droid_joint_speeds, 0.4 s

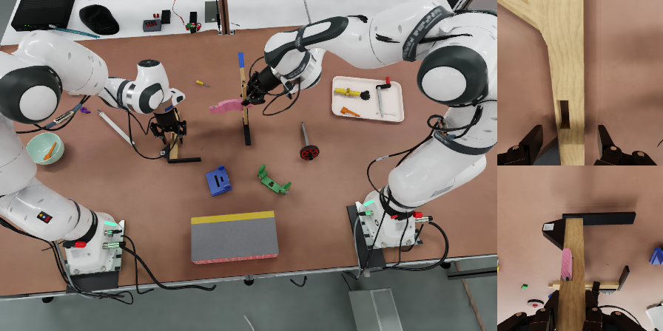R joints 17 12 28 -128 67 154 75, 411 -48 183, -1 66 -75, -100 -2 0, 31. L joints -34 19 -1 -135 -12 140 -23, 350 256 22, -27 0 -96, -2 -100 0, 63. Camera -264 -18 1050, 42 -2 -91, -8 -100 -1

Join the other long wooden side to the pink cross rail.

[0.00, 0.00, 0.00, 0.00, 0.00, 0.00, 0.00, 1.00, 0.00, 0.00, 0.00, 0.00, 0.00, 0.00, 0.00, 0.29]
